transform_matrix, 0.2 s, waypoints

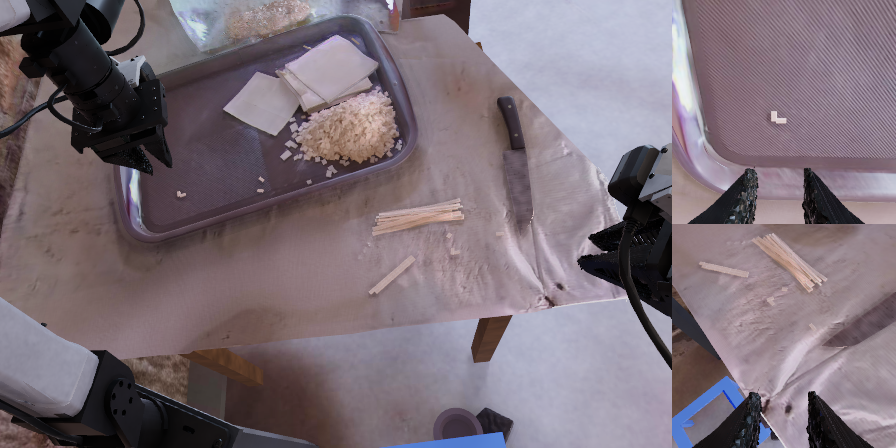R 291 -86 102, 14 73 -67, 97 -24 -6, 25. L 284 410 81, -6 -2 -100, 58 -81 -2, 25. Camera 75 2 536, 36 31 -88, 35 -92 -18
right matrix: 0.200 0.970 0.137 0.291 0.640 -0.235 0.732 -0.086 0.742 -0.059 -0.668 0.102; gripper: 0.025
left matrix: 0.813 0.580 -0.058 0.284 0.580 -0.815 -0.018 0.410 -0.057 -0.019 -0.998 0.081; gripper: 0.025

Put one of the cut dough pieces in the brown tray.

right matrix: 0.143 0.977 0.155 0.290 0.607 -0.211 0.766 -0.089 0.782 -0.016 -0.623 0.141; gripper: 0.026
left matrix: 0.815 0.580 -0.006 0.289 0.580 -0.815 -0.006 0.412 -0.008 0.001 -1.000 0.095; gripper: 0.026
